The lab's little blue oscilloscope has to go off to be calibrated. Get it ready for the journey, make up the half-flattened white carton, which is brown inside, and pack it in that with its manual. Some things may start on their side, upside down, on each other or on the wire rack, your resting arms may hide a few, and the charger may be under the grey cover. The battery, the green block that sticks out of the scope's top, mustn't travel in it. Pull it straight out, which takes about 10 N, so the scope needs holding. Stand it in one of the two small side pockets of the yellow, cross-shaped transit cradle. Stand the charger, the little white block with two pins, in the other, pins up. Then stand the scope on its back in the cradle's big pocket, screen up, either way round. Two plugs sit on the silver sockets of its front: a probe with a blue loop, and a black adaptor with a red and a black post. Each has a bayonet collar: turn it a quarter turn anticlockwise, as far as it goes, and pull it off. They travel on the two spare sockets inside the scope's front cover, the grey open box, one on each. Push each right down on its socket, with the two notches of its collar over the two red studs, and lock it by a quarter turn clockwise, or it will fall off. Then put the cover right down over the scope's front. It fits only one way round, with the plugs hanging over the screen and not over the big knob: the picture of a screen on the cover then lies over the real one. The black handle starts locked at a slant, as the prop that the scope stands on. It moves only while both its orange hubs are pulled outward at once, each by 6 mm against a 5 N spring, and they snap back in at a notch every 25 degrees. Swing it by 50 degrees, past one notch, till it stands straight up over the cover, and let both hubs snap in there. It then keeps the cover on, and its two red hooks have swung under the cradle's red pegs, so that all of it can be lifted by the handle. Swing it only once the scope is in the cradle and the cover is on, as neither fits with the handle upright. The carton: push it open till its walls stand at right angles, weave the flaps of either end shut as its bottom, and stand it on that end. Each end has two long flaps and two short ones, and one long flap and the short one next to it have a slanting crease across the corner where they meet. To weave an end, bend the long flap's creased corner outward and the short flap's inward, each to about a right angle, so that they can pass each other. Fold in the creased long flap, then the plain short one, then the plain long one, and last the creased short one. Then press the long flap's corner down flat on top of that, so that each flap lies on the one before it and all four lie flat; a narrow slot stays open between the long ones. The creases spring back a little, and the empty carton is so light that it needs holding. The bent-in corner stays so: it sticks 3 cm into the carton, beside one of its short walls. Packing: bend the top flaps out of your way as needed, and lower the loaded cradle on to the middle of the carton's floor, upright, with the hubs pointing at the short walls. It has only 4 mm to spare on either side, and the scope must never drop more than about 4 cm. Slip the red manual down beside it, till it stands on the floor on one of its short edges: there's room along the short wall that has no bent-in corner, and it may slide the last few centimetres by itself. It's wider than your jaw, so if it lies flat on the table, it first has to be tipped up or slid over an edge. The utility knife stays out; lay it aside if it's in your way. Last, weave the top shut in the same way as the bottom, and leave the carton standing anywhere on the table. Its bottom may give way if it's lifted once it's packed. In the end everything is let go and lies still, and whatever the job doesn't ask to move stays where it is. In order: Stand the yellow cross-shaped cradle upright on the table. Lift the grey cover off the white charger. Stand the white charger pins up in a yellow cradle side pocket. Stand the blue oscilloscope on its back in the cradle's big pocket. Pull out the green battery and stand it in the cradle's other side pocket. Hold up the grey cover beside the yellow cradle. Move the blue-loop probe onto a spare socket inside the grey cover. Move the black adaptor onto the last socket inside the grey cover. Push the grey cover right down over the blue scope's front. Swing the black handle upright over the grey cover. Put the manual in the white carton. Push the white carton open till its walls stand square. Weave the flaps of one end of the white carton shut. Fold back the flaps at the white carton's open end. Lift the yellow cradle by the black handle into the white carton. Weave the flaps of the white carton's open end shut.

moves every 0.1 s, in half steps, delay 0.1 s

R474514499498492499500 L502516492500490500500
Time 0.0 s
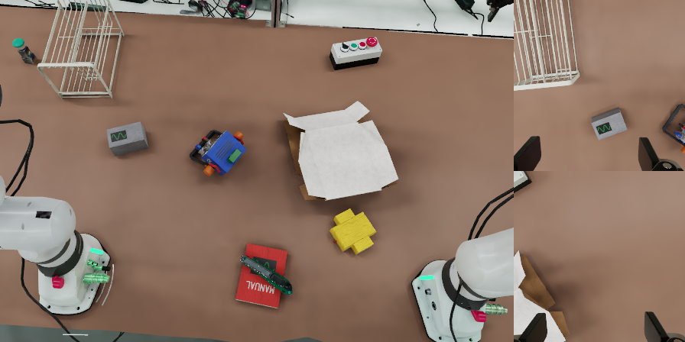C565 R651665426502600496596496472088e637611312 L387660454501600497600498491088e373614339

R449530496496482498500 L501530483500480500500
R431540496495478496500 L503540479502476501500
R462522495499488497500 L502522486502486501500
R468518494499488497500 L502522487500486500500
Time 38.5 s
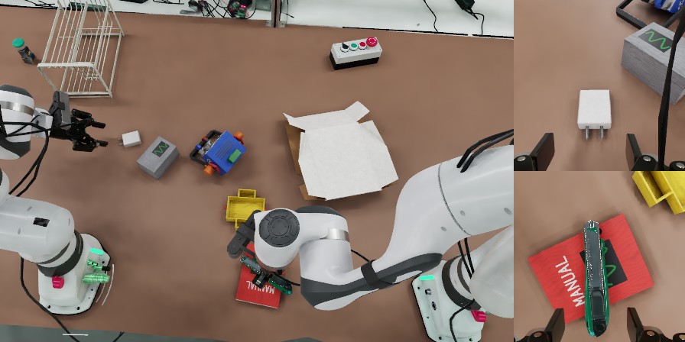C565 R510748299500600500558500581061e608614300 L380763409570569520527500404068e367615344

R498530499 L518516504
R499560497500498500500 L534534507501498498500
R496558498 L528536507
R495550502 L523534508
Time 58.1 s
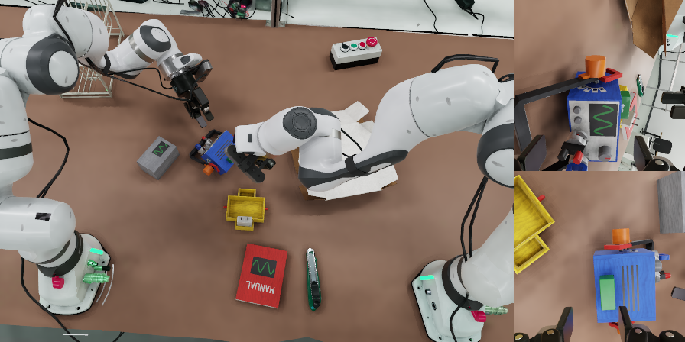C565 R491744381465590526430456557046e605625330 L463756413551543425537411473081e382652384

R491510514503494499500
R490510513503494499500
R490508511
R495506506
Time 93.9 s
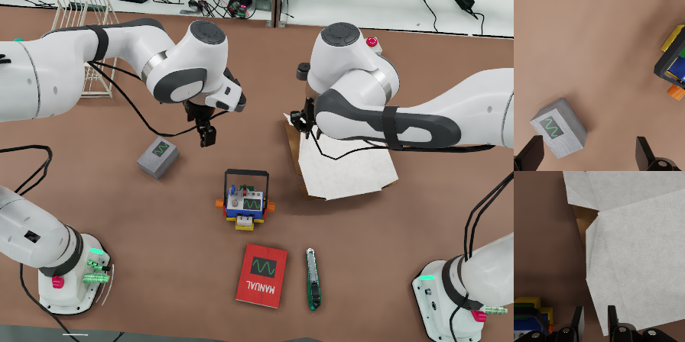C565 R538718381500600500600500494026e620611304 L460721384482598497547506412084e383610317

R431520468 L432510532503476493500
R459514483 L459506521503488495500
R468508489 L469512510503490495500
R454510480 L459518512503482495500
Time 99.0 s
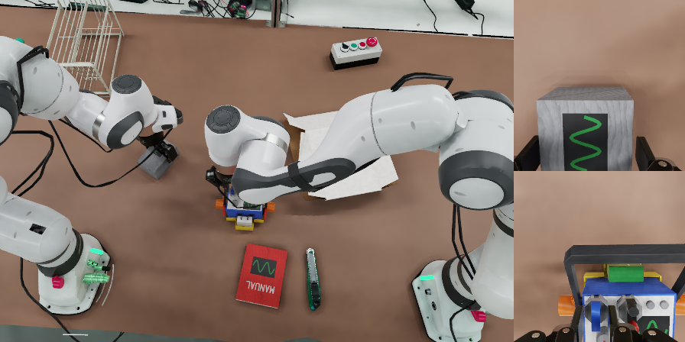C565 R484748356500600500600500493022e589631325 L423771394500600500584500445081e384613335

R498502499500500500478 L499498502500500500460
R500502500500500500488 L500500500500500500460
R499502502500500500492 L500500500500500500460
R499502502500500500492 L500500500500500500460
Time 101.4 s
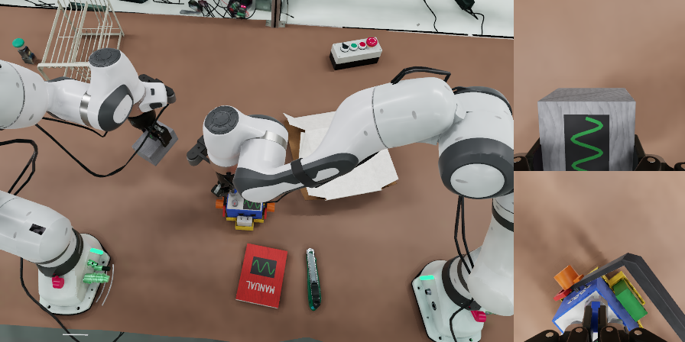C565 R484748356500600500564500577008e590633330 L425748397510600500582492444073e377609314

R501502498500452500492 L515448505500504487490
R500502500498446499492 L518422509500506480490
R500500500498466499492 L510446498499504488490
R500500500498466499492 L510456498499502488490
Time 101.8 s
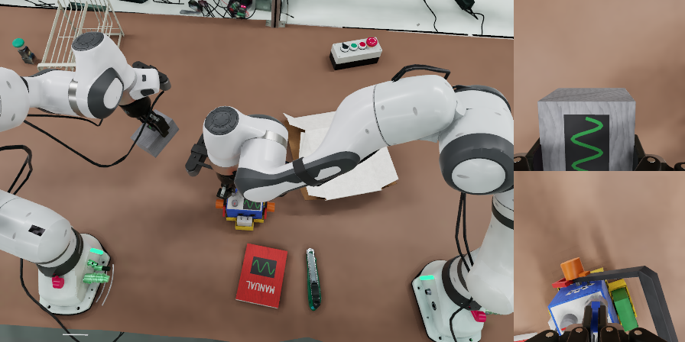C565 R484748356500600500534500594008e591634332 L428735398519598500579484441073e372609306

R501502498500450500492 L515448505500502487490
R501502498499444502492 L518422509500504482490
R502500501499466502492 L509448500497504488490
R502500501499490502492 L512456499497504488490
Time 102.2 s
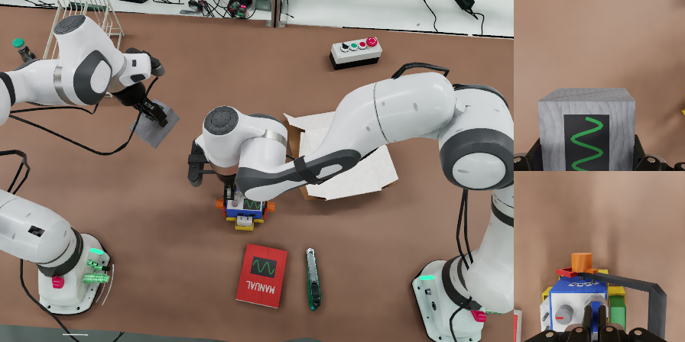C565 R484748356500600500502500600008e592635333 L430724399528596499576477440073e368610300

L516448503501504485490
L519422507500504482490
L509448500499504488490
R501458503 L516442503499504484490
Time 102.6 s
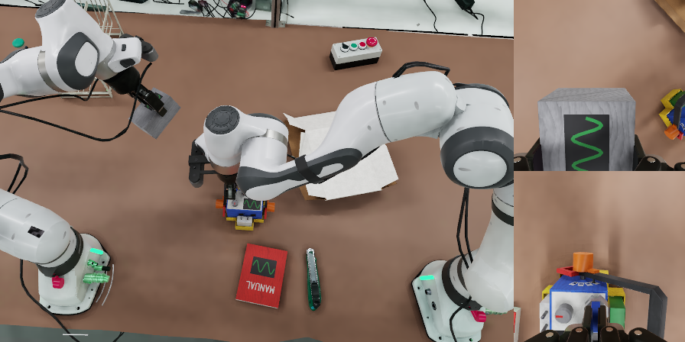C565 R484748356500600500502500600008e593633333 L432713401537593498572470438073e365611297

R502414505499502502492 L526420510500506476490
R504380520498506508492 L530394512500508467490
R509386528498506513492 L526402510500508467490
R510408540499508517492 L532420513501508465490
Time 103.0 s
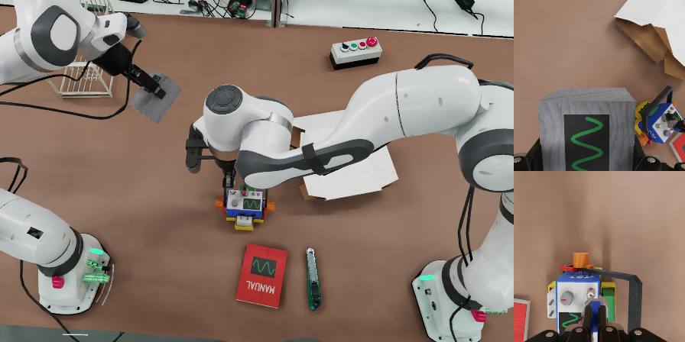C565 R483731359495600500505500600008e597629330 L437697403551586498564460435073e362611295

R507410541500510520492 L535420514504508464490
R507402541500510520492 L534424516503508461490
R508402539498510519492 L534430516503508461490
R507408545496510522492 L536438517503506461490
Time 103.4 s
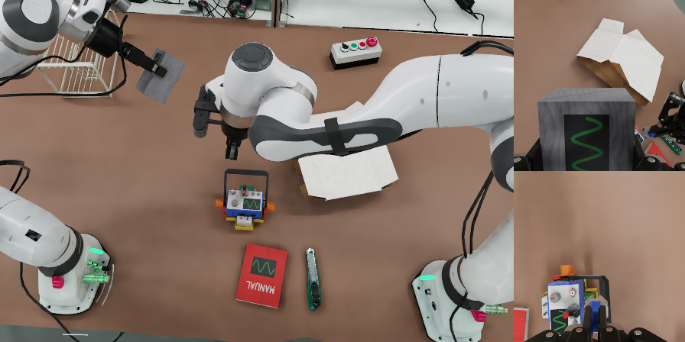C565 R484712369481598501513501599008e606622326 L443681406571570496549447431073e359611297

R506410549497510525492 L535440519505506461490
R508424544499510522492 L531452515505506465490
R506438534498508519492 L526462515503504470490
R502448532496506518492 L524468514503504475490
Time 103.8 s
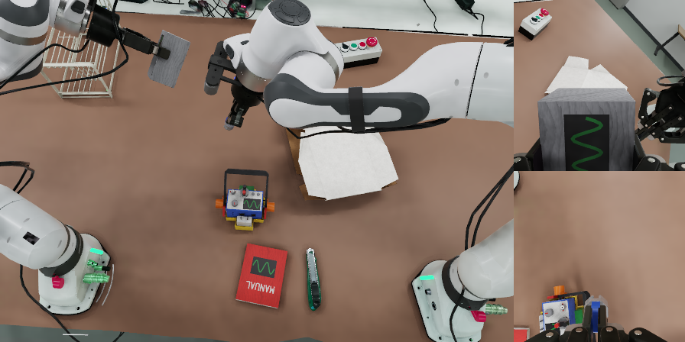C565 R485694381464593502521506598008e613618322 L450670410587548496530439427073e357611301

R505448540495508520492 L524468514504504473490
R506446543495508520492 L523472513505504471490
R504450537497508521492 L523476513504502473490
R504452539497508521492 L524480514504502473490
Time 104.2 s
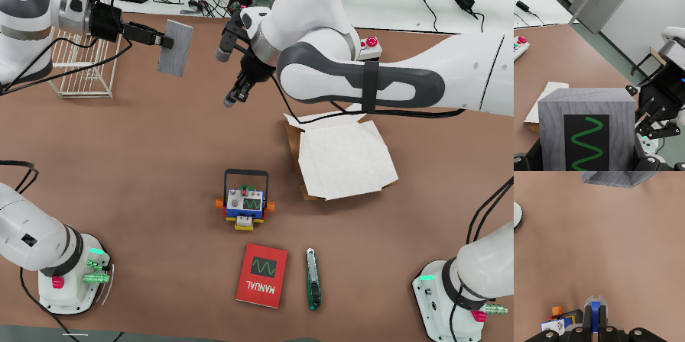C565 R485684390453588503526511596008e615617321 L454665413594534495518437425073e358610305

R504454544496508522492 L524480514505502471490
R505460540495508520492 L520484514504502473490
R504464544493508523492 L522492515504502473490
R500464547493508525492 L526496515506500469490
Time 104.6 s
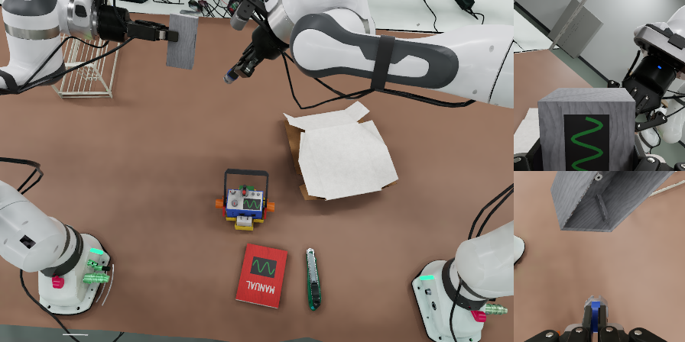C565 R487676401440580504531518593008e618616322 L458662415599516494506437423073e360610311

R500470542494506522492 L523502513506500474490
R501482545492506521492 L523514513504500473490
R497484549492508527492 L524512516506500468490
R503492541494504522492 L519518516506500474490
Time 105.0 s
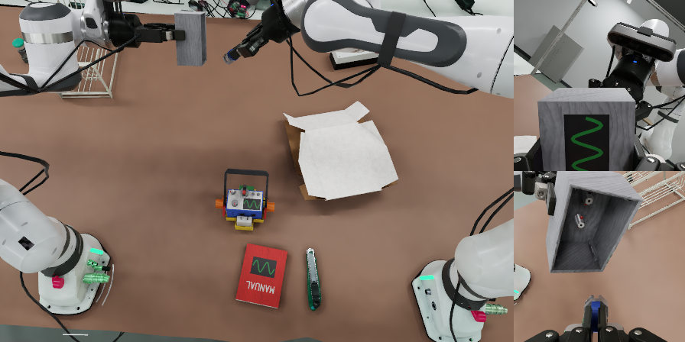C565 R487670413426567505534530589008e620618327 L463663418600493494492441420073e367610321

R504502544492504521492 L522530515505500476490
R495502544490506526492 L523526517506498469490
R497504539494504522492 L518530513503498475490
R493512528498502514492 L521542512504498478490
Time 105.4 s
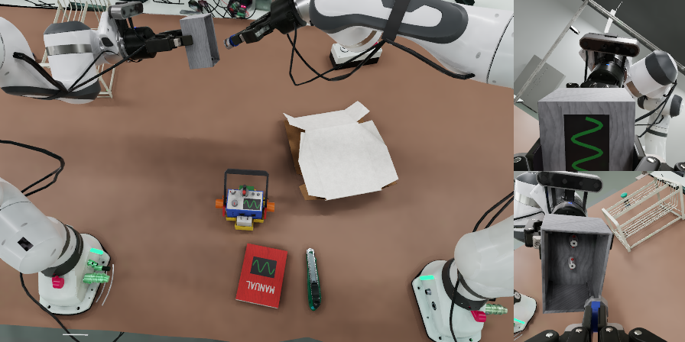C565 R489673424417555505532540586008e622622334 L468672421597476495482445419073e377613334

R478500514498502510492 L516522514507498477490
R473504514497502512492 L516536514504498473490
R490508513498500508492 L513530510502500486490
R498496504 L509510509503500488490
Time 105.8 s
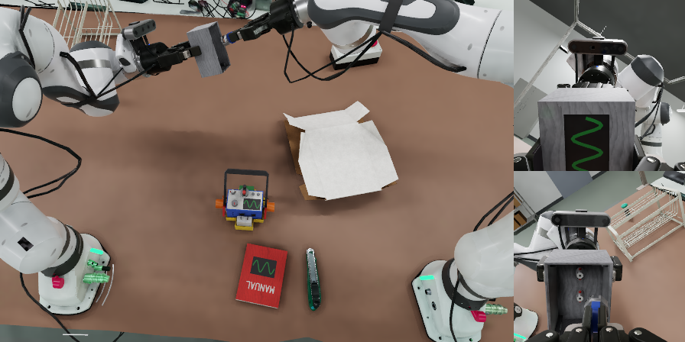C565 R485675428414551506531543585008e623625340 L471678423593464495476450417073e387618346

R496488489 L506502507503498488490
R496492489 L508518506502498487490
R500498496 L511522505502498490490
R499496497 L506506507502500490490
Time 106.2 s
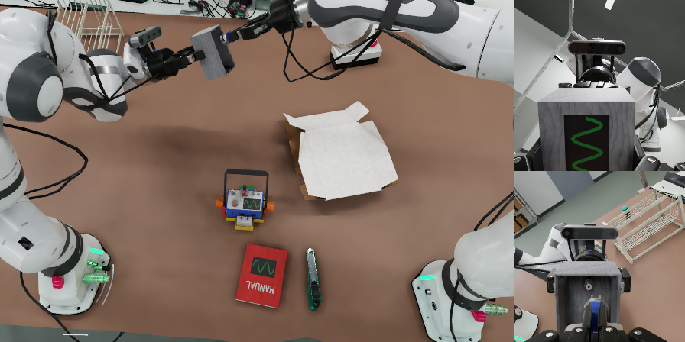C565 R485674427413550506531544585008e623626340 L473682424590457495473454416073e392623352

R499496497 L504506506502500492490
L506512505502500492490
L506510505502498492490
L505504504502498492490
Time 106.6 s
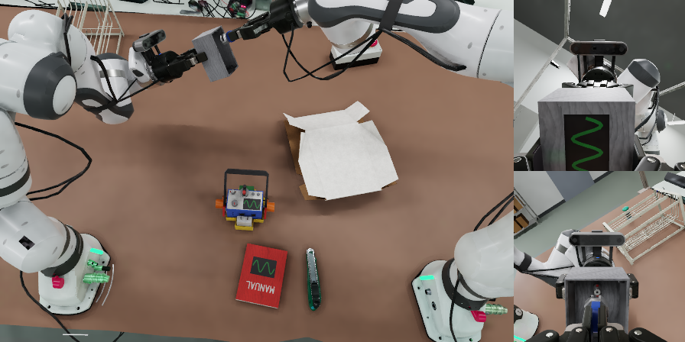C565 R485674427413550506530543585008e623626340 L473684425588452494470455415073e395626356

hold
hold
L499496502
hold
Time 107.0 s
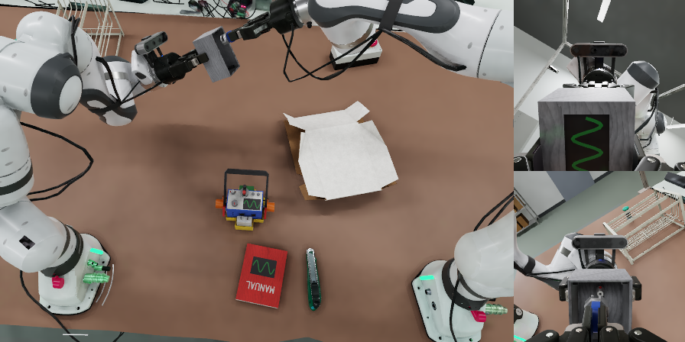C565 R485674427413550506530543585008e623626340 L474684425587450495470457415073e396627358

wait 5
R496504500
R491508500
R490510502
R488510506
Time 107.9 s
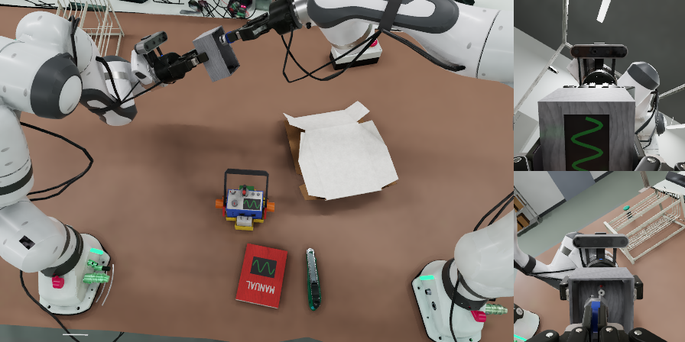C565 R484675427413550505530544585008e622626341 L474684425587450495470457415073e396627357

R488508507
R488508506
R488510506
R488510506
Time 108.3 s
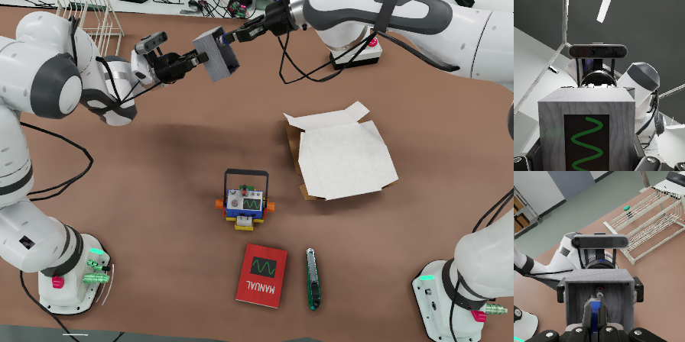C565 R482676427413550505530543585008e621627342 L474684425586450495470457415073e396627357

R489508504
R487510505
R487510505
R488510506498500499492
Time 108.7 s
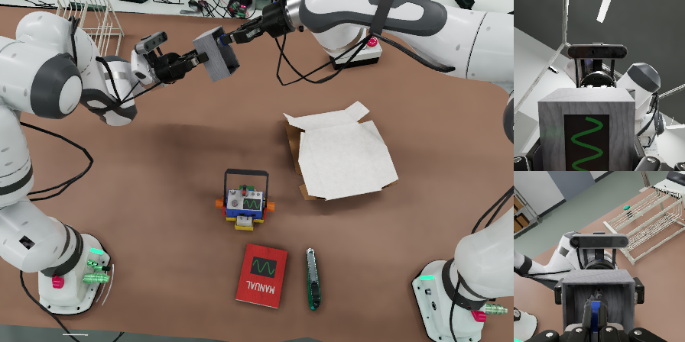C565 R480677427413550505530543585008e620628343 L474684425586450495470457415073e396627357

R488510506
R488508506
R488508503
R486508502
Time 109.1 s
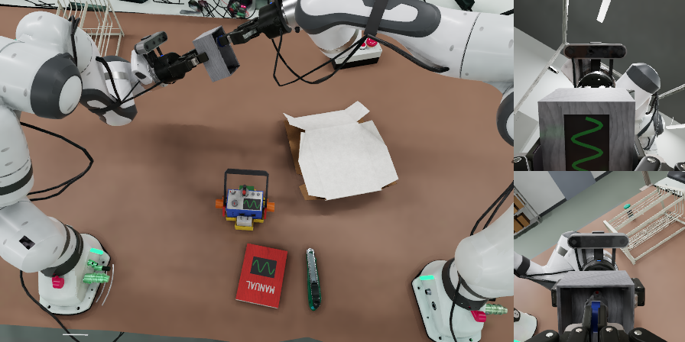C565 R478679428413550504530544585008e619630345 L474684425587450495470457415073e396627357

R488508503
R489508504
R488510506
R487508505
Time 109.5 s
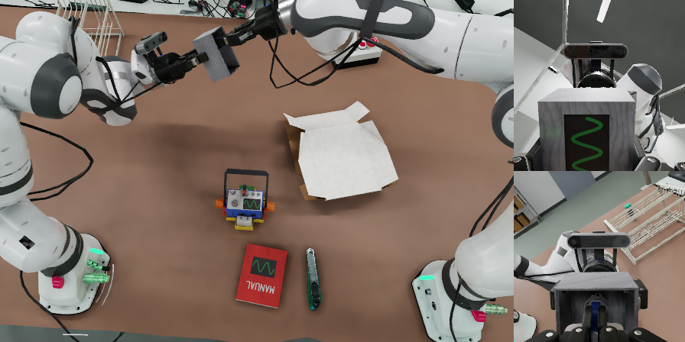C565 R476680428413550504530544585008e617631345 L474684425587450495470457415073e396627357

R485508504
R486508502
R488510503
R488508503
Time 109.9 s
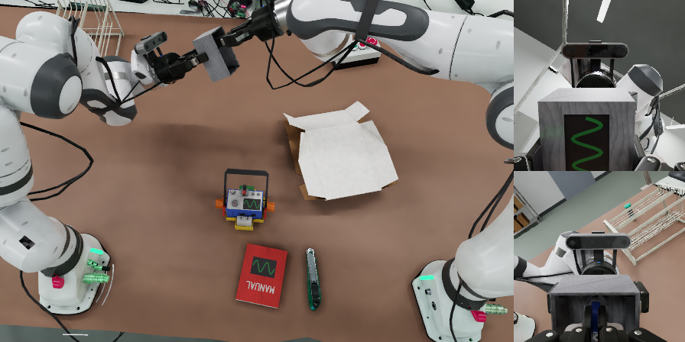C565 R474681428413550505530544585008e616633346 L474684425586450495470457415073e396627357

R488510503
R486508502
R488508503
R490508502
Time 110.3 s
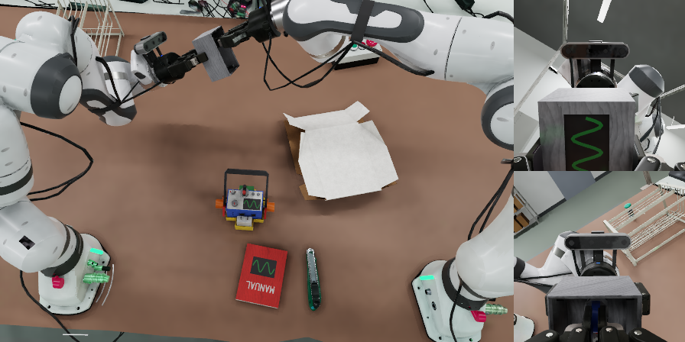C565 R472682429413550505530544585008e615634347 L473684426587450495470457415073e396627357

R500500500 L506498496
L506498496
L506498496
hold
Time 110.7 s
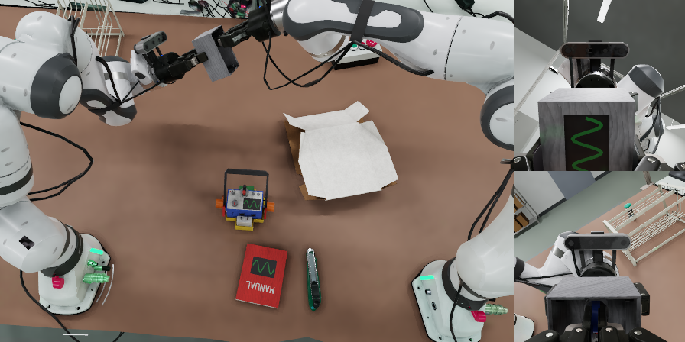C565 R473682429413550504530544585008e614634347 L474684426586450495470457415073e396627357

R496504500
R496504500
R496504500
R496504500
R496504500466520502492
R496504500434538504492
R496504500426544503492
R496502500424544502492
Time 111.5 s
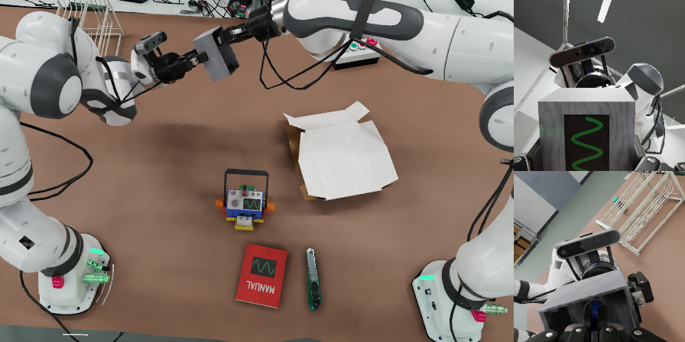C565 R473682429413549504542568560008e614633346 L474684426587450495470457415073e396627357

R494502499423544503492
R496502500423544503492
R496504500425546504492
R496504500426544503492
